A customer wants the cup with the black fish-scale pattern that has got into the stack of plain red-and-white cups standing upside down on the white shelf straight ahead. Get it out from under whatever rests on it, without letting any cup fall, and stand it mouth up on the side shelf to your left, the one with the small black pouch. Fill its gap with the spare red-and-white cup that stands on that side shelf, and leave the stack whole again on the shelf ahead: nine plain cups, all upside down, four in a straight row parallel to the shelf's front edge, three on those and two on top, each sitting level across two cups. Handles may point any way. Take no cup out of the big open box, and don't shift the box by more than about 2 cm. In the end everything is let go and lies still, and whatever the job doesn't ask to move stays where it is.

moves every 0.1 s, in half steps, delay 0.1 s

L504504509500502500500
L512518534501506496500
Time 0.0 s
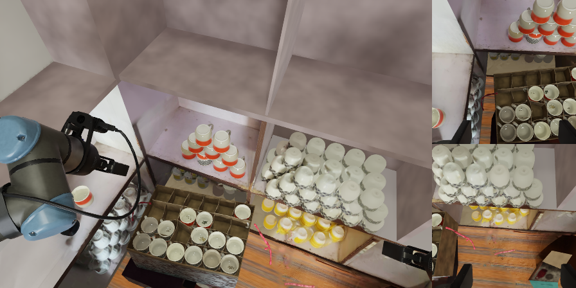C552 R606651293512588546596502470088 L435652350515588544595500468087

L527538568505514493500
L544560598506522489500
L565580612508528486500
L588598616507530482500
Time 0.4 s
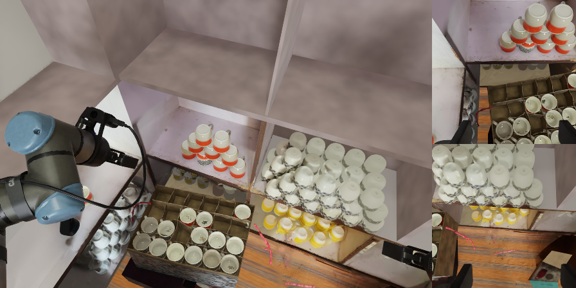C552 R606651293512588546596502470088 L440659363524586545591496459087

L607614609507532482500
L622622592505534481500
L629624570505534483500
L626618546505530483500
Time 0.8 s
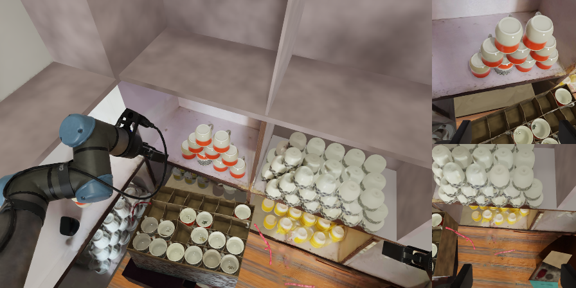C552 R606651293512588546596502470088 L460680381542580542580489441087

L613604526503526485500
L588580512502520487500
L556550504501514494500
L525522502502506498500
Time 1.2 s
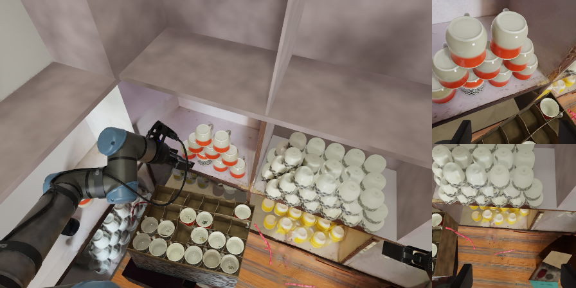C552 R606651293512588546596502470088 L479697386555575536568484429087

L506506499
hold
hold
hold
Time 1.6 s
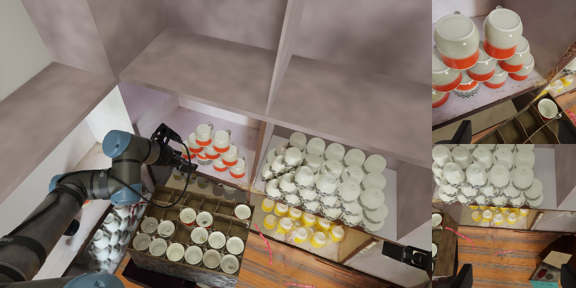C552 R606651293512588546596502470088 L481699386556575535567483427087

L504498520504502497500
L511494563516512489500
L517490617531524482500
L517492649544534476500
L511500648551534477500
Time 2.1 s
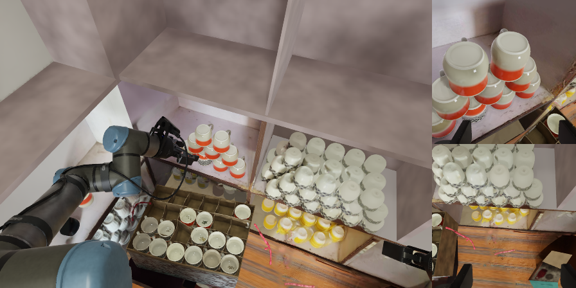C552 R606651293512588546596502470088 L483698400565565538558489420087

L504510621547530479500
L500512577532520486500
L498506535515510493500
L497502509
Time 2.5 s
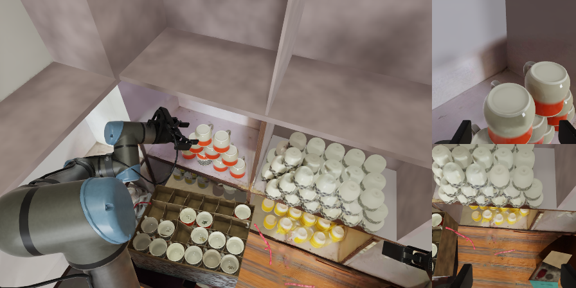C552 R606651293512588546596502470088 L484699419579547540543504410087

hold
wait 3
L507506505498502500500
L514510508496504499500
L520514511494506499500
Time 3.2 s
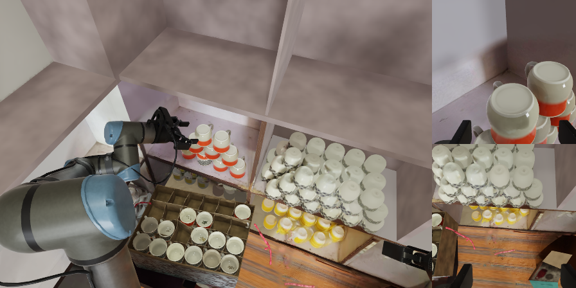C552 R606651293512588546596502470088 L484699420579546540542505410087

L520514511496506499500
L520514511496504499500
L520512511496504499500
L522512508
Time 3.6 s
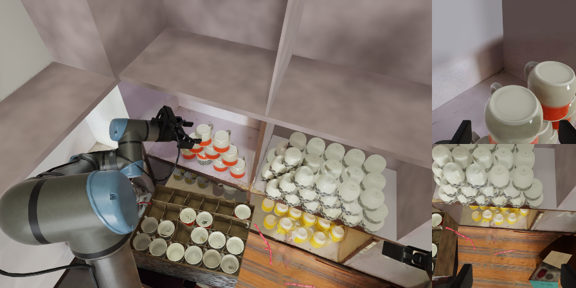C552 R606651293512588546596502470088 L487702422581547536540502408087

L522512508
L522514508498502500500
L520512511
L518510509
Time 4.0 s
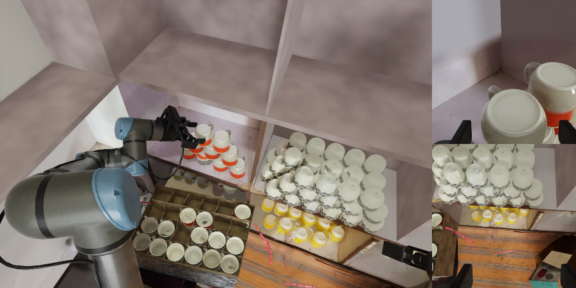C552 R606651293512588546596502470088 L491704424581547534538500408087

L513508506
L511506504
L509504503
L507502503500500500460
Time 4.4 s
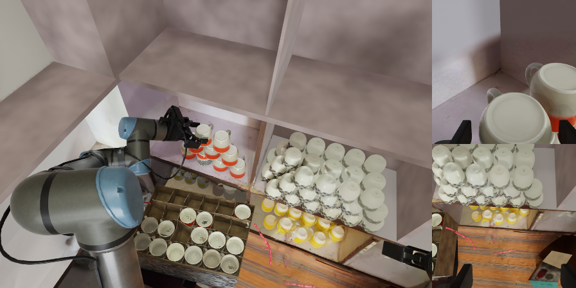C552 R606651293512588546596502470088 L493705425582547534538500407087

L504502501500500500460
L502502502500500500460
L502502500500500500474
L500502500500500500476
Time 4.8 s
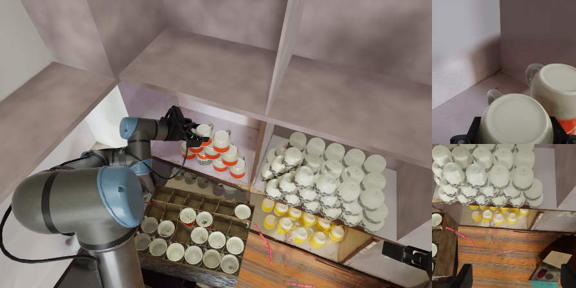C552 R606651293512588546596502470088 L494705425582547534538500407068

L500502500500500500476
L498492502500498498476
L497484505
L492474510502492498490
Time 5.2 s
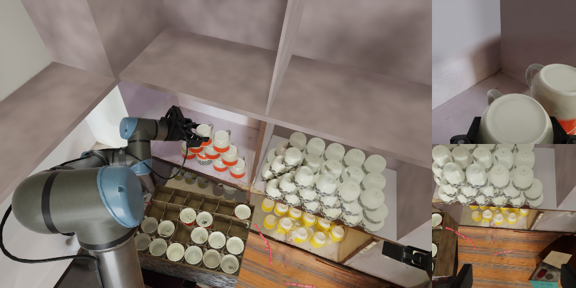C552 R606651293512588546596502470088 L494705425582547534538500408068

L486468513506486497490
L477460518507478495490
L471458521509474492490
L463448529510466490490
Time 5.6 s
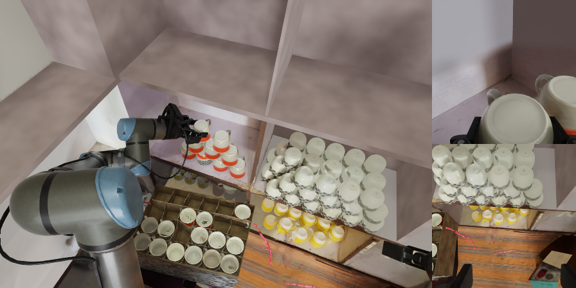C552 R606651293512588546596502470088 L491700428579544543547501412068

L457446534512462490490
L461454532510466490490
L470466524509474492490
L484484511503486495490
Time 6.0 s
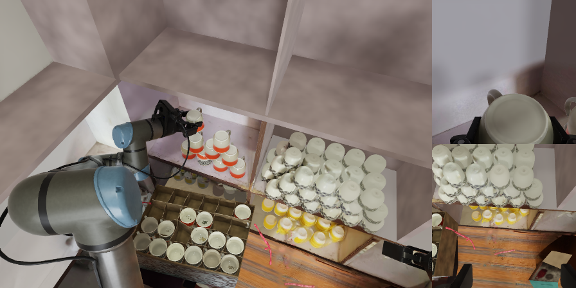C552 R606651293512588546596502470088 L484691433570535562565503424068

L493494505
hold
hold
hold
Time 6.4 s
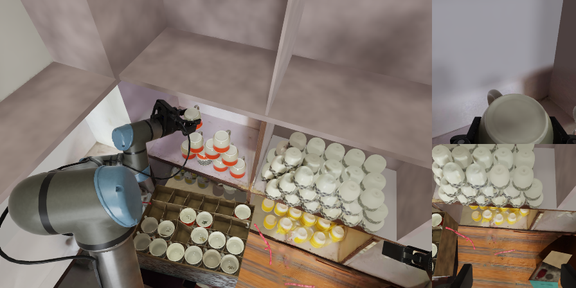C552 R606651293512588546596502470088 L483690434568534565568503427068

L497508515498496500490
L486538557494486503490
L476582612489474504490
L465624655485462507490
L459650668485454505490
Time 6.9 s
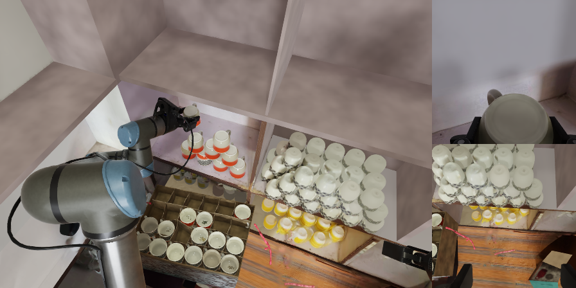C552 R606651293512588546596502470088 L480699448560538570576501435068

L460662660487452504490
L464656637489454504490
L472630603492462503490
L481586562494474501490
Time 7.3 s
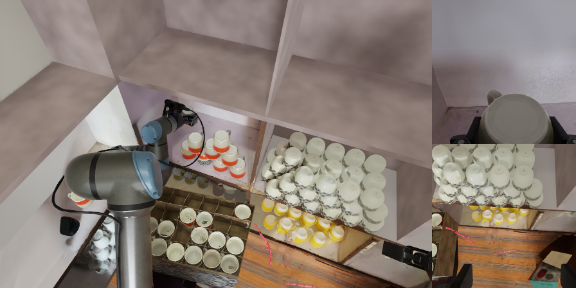C552 R606651293512588546596502470088 L473727475536546581591499460068

L492540526498488500490
L499510506
hold
hold
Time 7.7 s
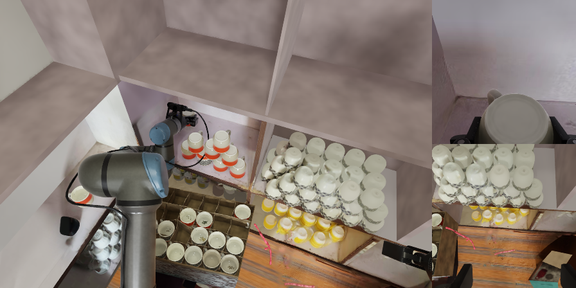C552 R606651293512588546596502470088 L471735481529548583595499468068

hold
L498504500500498500490
L496506501502496500490
L494510503502492500490
L494512503502492500490
L496514503500492500490
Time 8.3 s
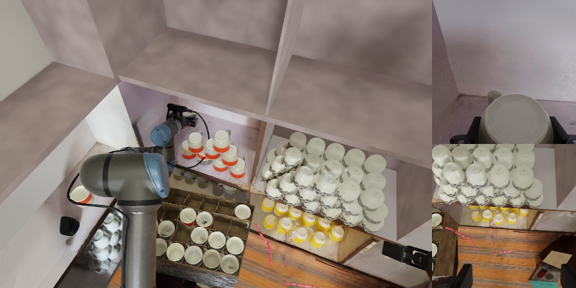C552 R606651293512588546596502470088 L470736481526547584596499470068

L496514501
L498512500
L498510500
L498506500
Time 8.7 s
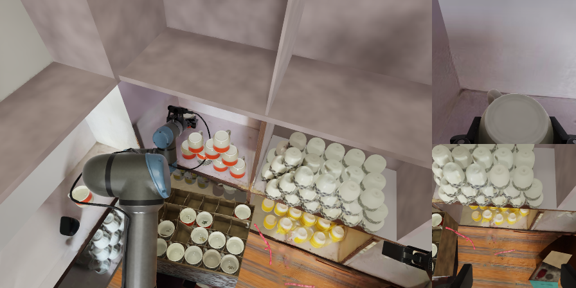C552 R606651293512588546596502470088 L470739481524547585596500473068

L498504502
L498504502
L498504500
L498502500500498502520
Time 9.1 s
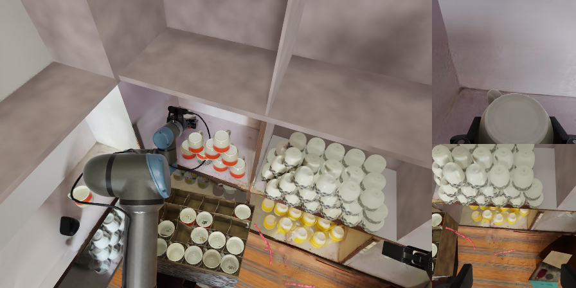C552 R606651293512588546596502470088 L470740481524547585596500473068

L498500500500498502520
L498500500500498500520
L500500500500500500513
L499496492
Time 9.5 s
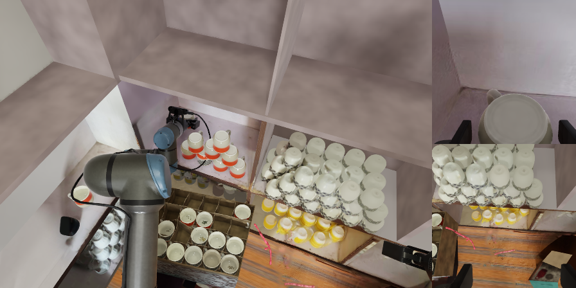C552 R606651293512588546596502470088 L470740481523547585596500474087

L495490485
L493478475
L493468471
L490452457500500498500
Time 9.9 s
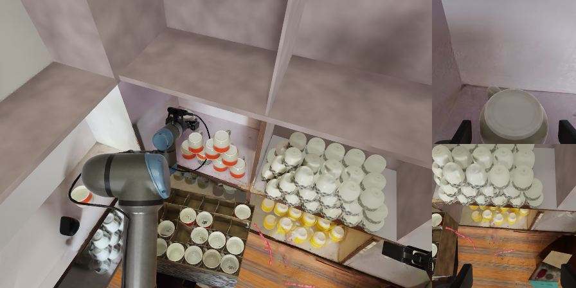C552 R606651293512588546596502470088 L469738478523547585596500474087

L490440447
L490418435499502496500
L493408428497502496500
L492398424
